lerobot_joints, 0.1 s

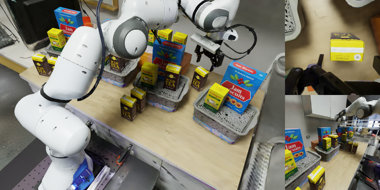R joints -3 48 -31 -62 22 100 -8, 691 -262 148, -6 3 -100, 37 93 0, 85. Camera -161 -398 790, 59 34 -73, 52 -85 2
{"j1.pos": -2.5, "j2.pos": 47.7, "j3.pos": -30.8, "j4.pos": -62.3, "j5.pos": 21.5, "j6.pos": 100.4, "j7.pos": -8.4, "grip.pos": 96}

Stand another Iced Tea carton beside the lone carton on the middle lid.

{"j1.pos": -2.3, "j2.pos": 48.9, "j3.pos": -30.6, "j4.pos": -64.2, "j5.pos": 22.0, "j6.pos": 103.2, "j7.pos": -8.8, "grip.pos": 97}
